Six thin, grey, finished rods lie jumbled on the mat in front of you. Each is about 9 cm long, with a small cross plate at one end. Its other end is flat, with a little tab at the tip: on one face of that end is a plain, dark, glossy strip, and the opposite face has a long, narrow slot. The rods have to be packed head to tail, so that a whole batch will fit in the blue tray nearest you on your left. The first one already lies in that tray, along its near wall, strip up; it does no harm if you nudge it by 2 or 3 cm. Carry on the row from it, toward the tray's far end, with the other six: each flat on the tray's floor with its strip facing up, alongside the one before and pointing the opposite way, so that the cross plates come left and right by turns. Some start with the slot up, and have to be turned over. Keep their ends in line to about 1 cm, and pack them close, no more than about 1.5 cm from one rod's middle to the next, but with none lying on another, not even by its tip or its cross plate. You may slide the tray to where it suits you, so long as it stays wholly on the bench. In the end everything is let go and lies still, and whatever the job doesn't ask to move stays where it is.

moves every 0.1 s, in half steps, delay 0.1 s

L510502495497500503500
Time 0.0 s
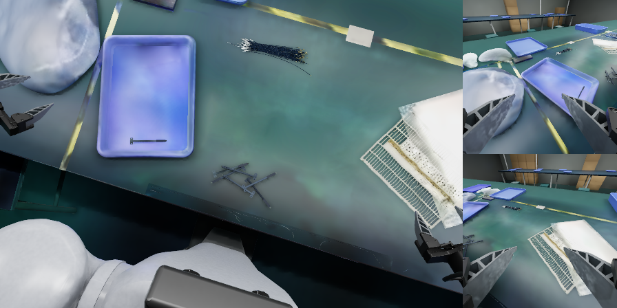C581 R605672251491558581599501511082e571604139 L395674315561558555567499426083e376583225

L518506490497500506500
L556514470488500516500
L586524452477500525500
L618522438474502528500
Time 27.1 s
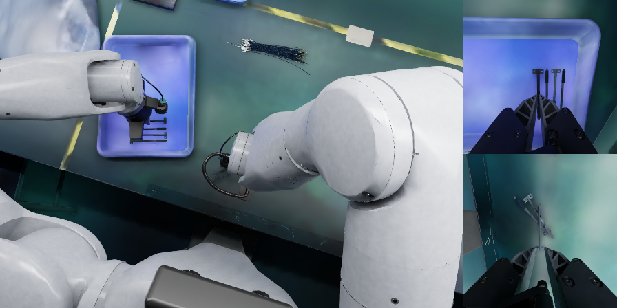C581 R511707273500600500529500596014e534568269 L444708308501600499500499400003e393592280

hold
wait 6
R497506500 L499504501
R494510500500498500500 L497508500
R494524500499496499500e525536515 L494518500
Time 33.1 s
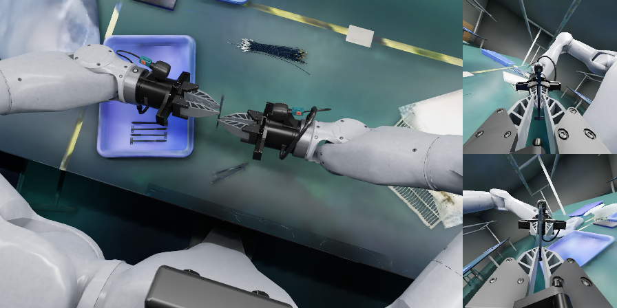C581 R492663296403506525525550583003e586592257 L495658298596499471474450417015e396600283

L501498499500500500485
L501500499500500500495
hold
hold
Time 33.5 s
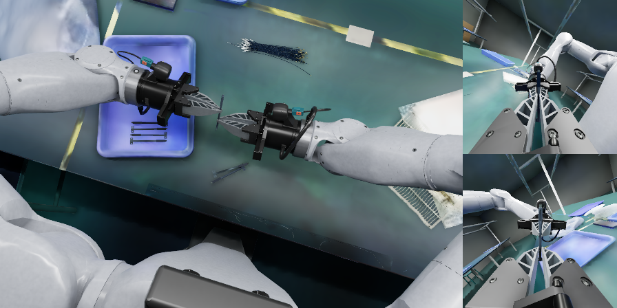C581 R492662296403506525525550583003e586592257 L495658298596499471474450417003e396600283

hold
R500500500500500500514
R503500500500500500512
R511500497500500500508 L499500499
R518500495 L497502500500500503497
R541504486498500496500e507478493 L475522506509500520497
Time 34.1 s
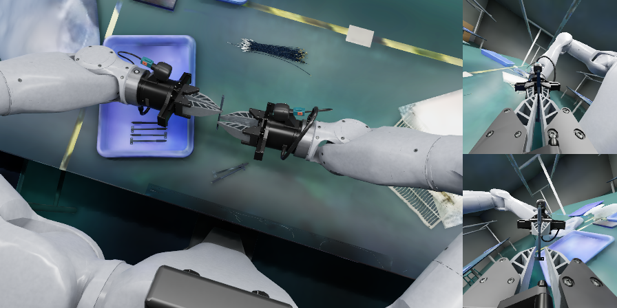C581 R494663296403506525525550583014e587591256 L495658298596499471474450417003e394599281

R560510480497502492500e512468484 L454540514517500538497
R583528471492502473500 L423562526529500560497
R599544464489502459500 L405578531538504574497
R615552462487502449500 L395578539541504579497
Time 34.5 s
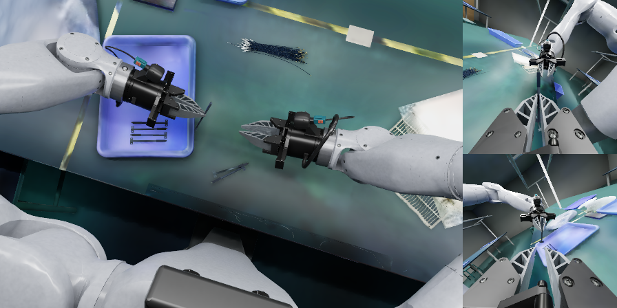C581 R510669290406524525534549580014e588582253 L480673301585544472491459409003e389594275

R620556459486504445500 L396578537539506581497
R620556459484504444500 L398578536538510582497
R616554458484502444500 L398580533537512584497
R587540469490500458500 L402582529532512580497
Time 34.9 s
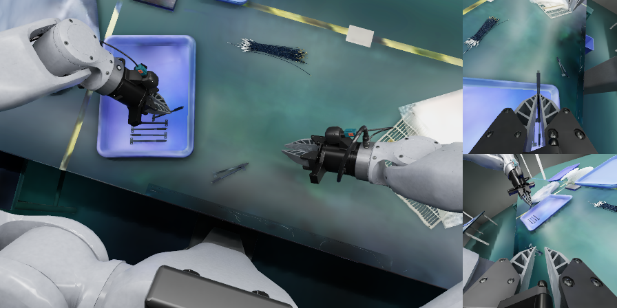C581 R534682282424561523555540573014e586569250 L457691308540591487504485401003e387589272

R557526477493498472500 L409582521526514574497
R526514486495498487500 L437568509514510552497
R507504493 L466554498507508531497e535512541
R498500496 L484534499503502514497e516514521
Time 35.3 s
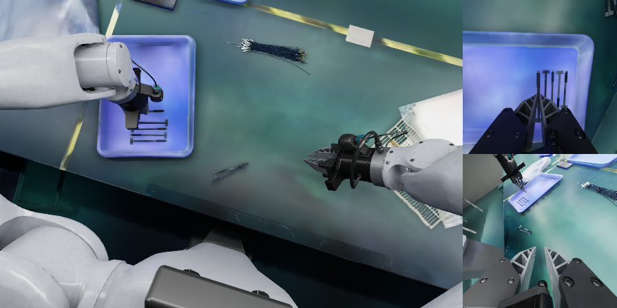C581 R542685280432570521559535573014e583564250 L444704312503600499500499400003e394587280

R498500496 L494520497
R498500496 L497508500
R498500496 L499504501
hold
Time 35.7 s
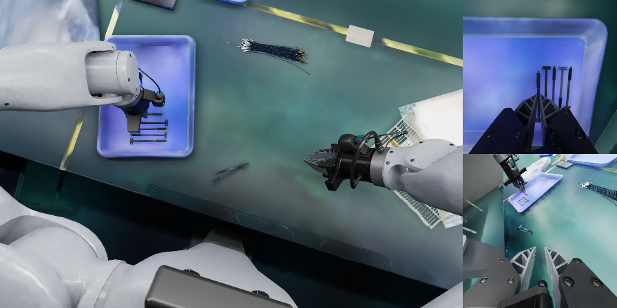C581 R542685279432570521559535573014e583564250 L443707311501600500500500400003e396588282

hold
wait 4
L501504501
L506508500
L507522498500502500497
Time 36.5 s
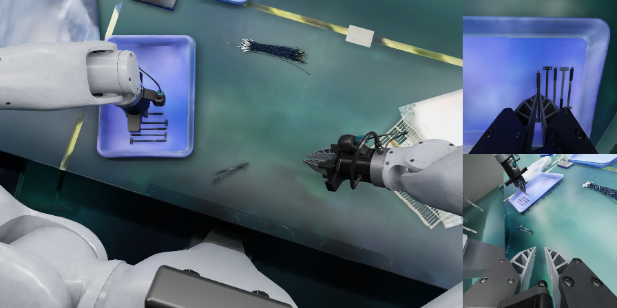C581 R541685279432570521559535573014e583564250 L444708312501600500500500400003e397589283

L507532498
L503526497
L500516497
L500508500
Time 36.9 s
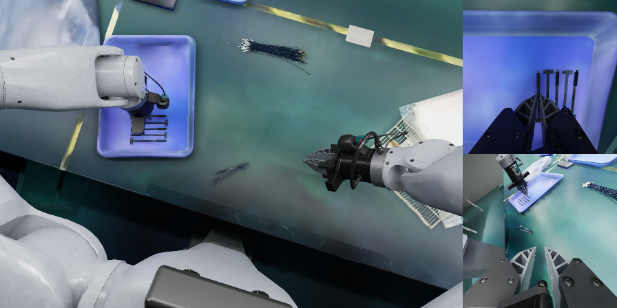C581 R541685279432570521559535573014e583564250 L445712312501600500500500400003e399591285

hold
L500500500500500500514
L500500500500500500505
hold
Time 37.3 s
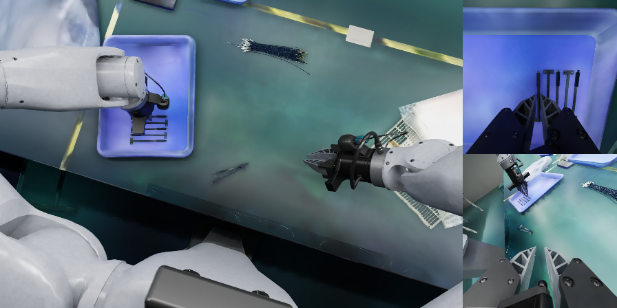C581 R541685279432570521559535573014e583564250 L445713312501600500500500400011e399591285

hold
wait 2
L500496500
L500490500
L499486499
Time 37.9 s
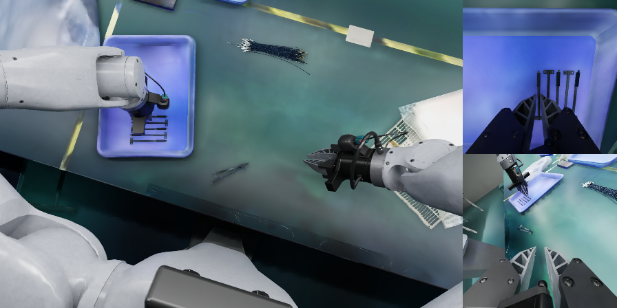C581 R541685279432570521559535573014e583564250 L445712312501600500500500400006e399590285

L499484499
L499470499
L500454500
L510458495500514500500
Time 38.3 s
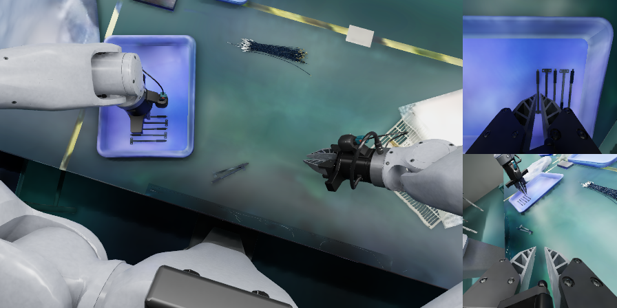C581 R541685279432570521559535573014e583564250 L444707311501600499500499400006e398588284

L518468490500528500500
L536482473500560500500
L551492463501584499500
L558496453500596500500
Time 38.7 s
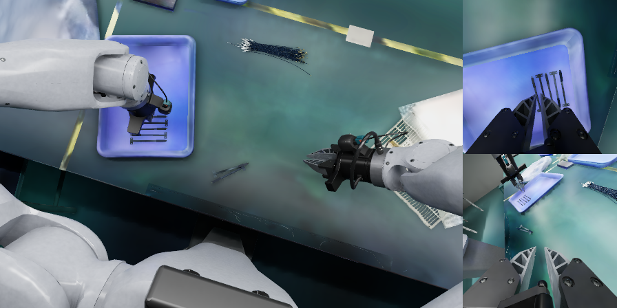C581 R541685279432570521559535573014e583564250 L452703307502600500461501408006e402582286

L558498450499600501500
L561498450500600503500
L559498451501600501500
L559498449500602500500
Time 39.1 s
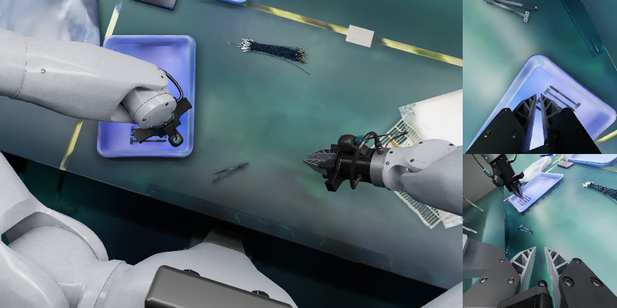C581 R541685279432570521559535573014e583564250 L464702298502600500410501457006e416576293

L558500450500602500500
L559498451501600501500
L562498451501600501500e581492516
L564500450500602500500e578498513
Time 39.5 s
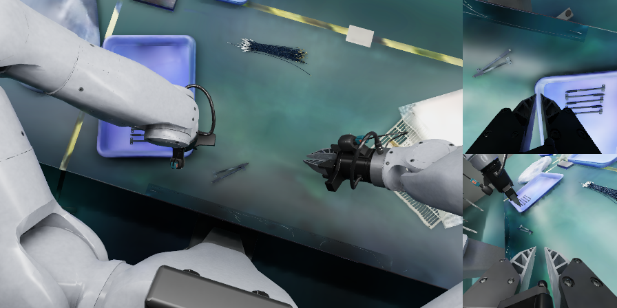C581 R541685279432570521559535573014e583564250 L477702289501600500404501528006e433572297

L562500449500600500500
L561502450500598500505
L559504451500600500505
L547512462501580501500
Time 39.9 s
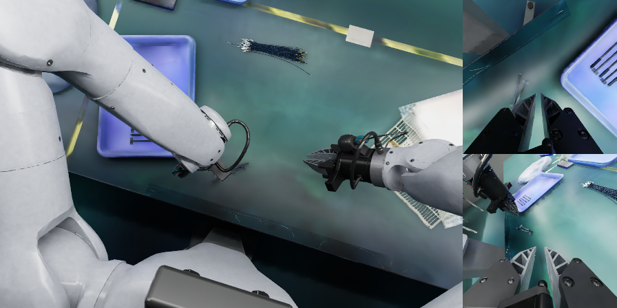C581 R541685279432570521559535573014e583564250 L489702279501600499447502585010e449572298

L537520472503558500500
L521520484500532500500e524524503
L507514493500512500500e504520507
L503506500
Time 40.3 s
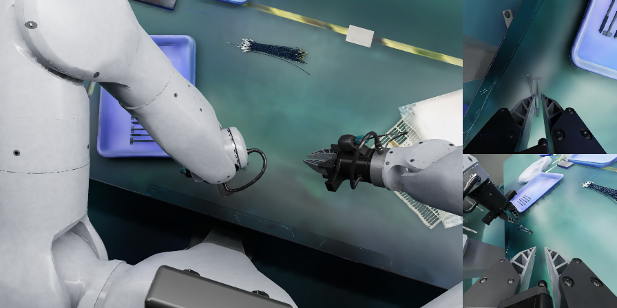C581 R541685279432570521559535573014e583564250 L494705276501600499472501596011e458574298

hold
hold
hold
L500508500
L499514499500498500500
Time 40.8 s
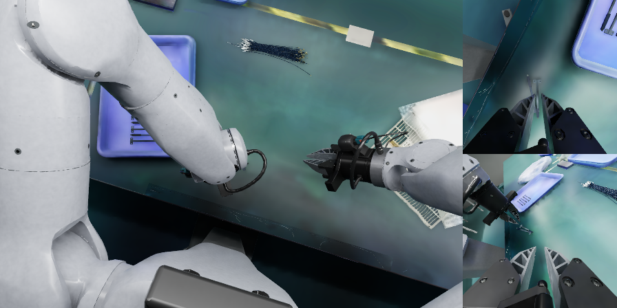C581 R541685279432570521559535573014e583564250 L494706276501600500472501596011e458576299

L496528496
L494542497
L494536497
L496524499
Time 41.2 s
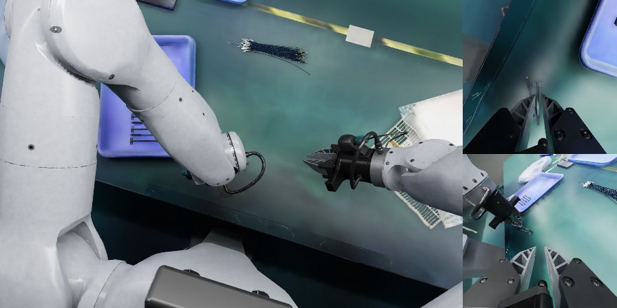C581 R541685279432570521559535573014e583564250 L493712275501600499471501596011e459580299

L499514501
L499510501
L499506501500498500489
L499506501500498500489
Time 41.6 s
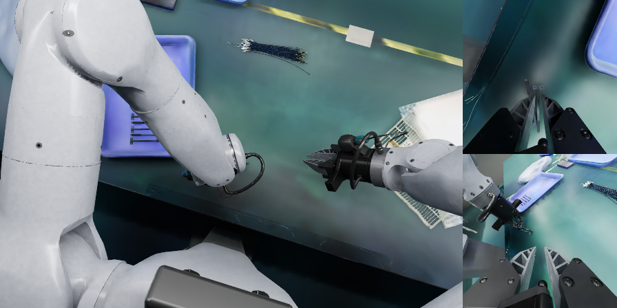C581 R541685279432570521559535573014e583564250 L493714275501600500471500596003e460582300

L499500499
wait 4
L499492499
L499486499
L499462501
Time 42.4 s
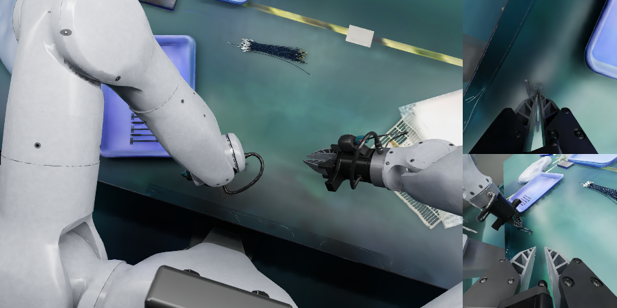C581 R541685279432570521559535573014e583564250 L493712275501600499470501595003e459580299

L500442503
L495444511501488499497
L488458519501474499497
L468478534500442500497
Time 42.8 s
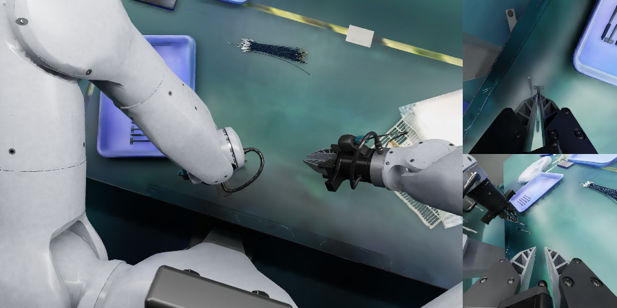C581 R541685279432570521559535573014e583564250 L491703276501600499461501592003e452574299

L453492547500418500497
L439500553501406501497e398518503
L438500554501400501497e392522498
L438502551497398500497
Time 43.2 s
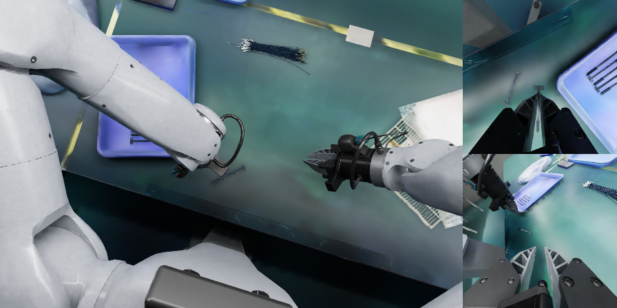C581 R541685279432570521559535573014e583564250 L481702285501600500413501549003e436575298

L437502556497400500497
L437502559500400500497
L440500558501400501497
L438500557501400501497
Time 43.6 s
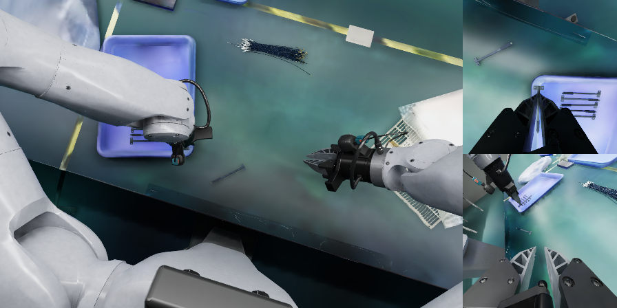C581 R541685279432570521559535573014e583564250 L468702296501600499402500479003e417579294

L438500557500400500497e417534463
L439500556500400500497e422538460
L439502556500398500497
L438502554500400500497
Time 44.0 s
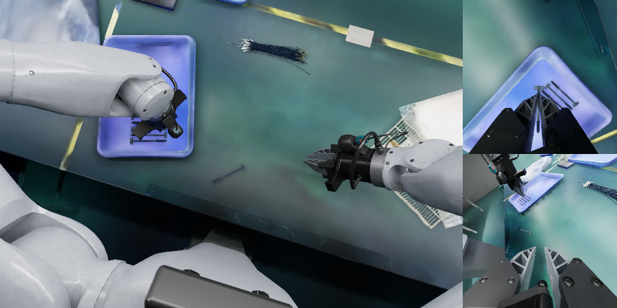C581 R541685279432570521559535573014e583564250 L456702306500600499442500419003e403585287

L439504556500402500497
L453512544500422500497
L463518534500444500497
L479520516500470500497
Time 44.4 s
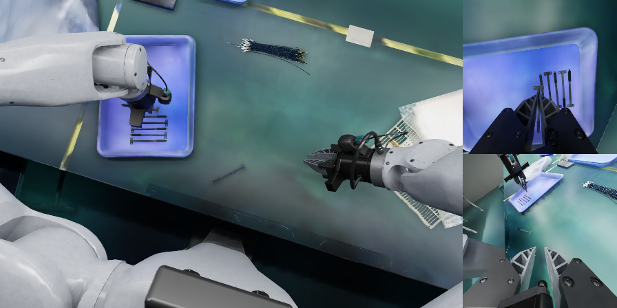C581 R541685279432570521559535573014e583564250 L446704315501600499495499400003e396590283

L492520509500490500497
L500514500
L500506503
hold
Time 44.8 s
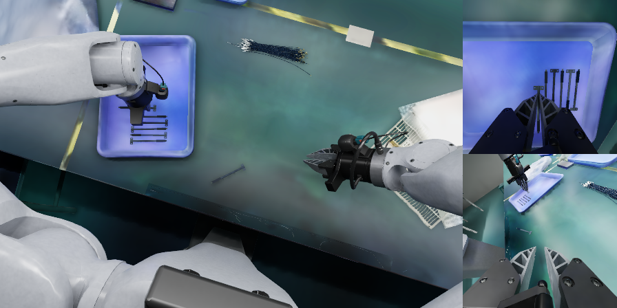C581 R541685279432570521559535573014e583564250 L445707316501600499499499400003e396592283

hold
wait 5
L508500500
L516500498
L525504499500498500497
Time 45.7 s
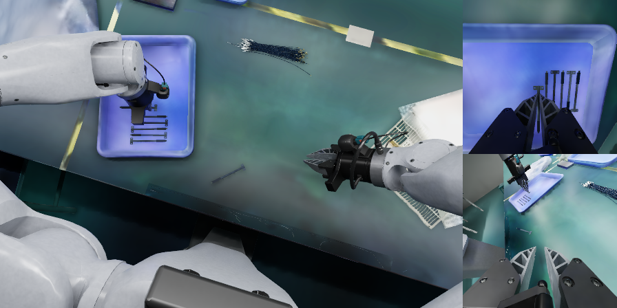C581 R541685279432570521559535573014e583564250 L446707316501600499499499400003e397593284

L535510497
L525522499
L510532498
L499528499
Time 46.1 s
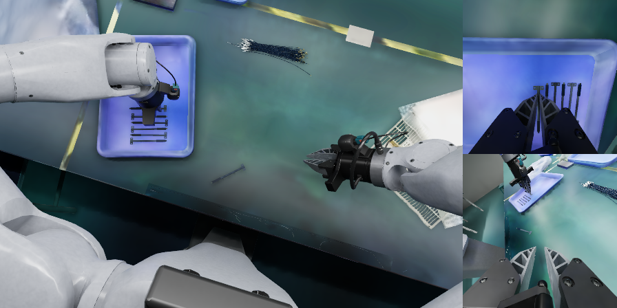C581 R541685279432570521559535573014e583564250 L451711316501600499500499400003e400594287

L499518499
L500506500
L500502500
L501500501501498501514e509490505
